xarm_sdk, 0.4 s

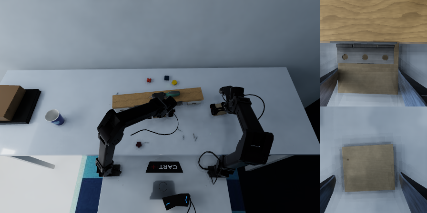R 336 -334 43, 40 8 -91, 18 -98 -1, 88. L 319 26 16, 41 7 -91, 11 -99 -2, 80. Camera -145 6 933, 49 1 -87, 1 -100 -1
right.set_servo_cartesian([335.6, -334.2, 42.5, -179.5, -24.1, 10.4])
right.set_gripper_position(850)
left.set_servo_cartesian([319.2, 26.2, 15.9, -178.6, -24.5, 5.9])
left.set_gripper_position(770)

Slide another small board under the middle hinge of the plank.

right.set_servo_cartesian([335.7, -334.2, 42.6, -179.5, -24.2, 10.4])
left.set_servo_cartesian([317.3, 24.9, 29.7, -178.5, -24.2, 6.3])
left.set_gripper_position(850)
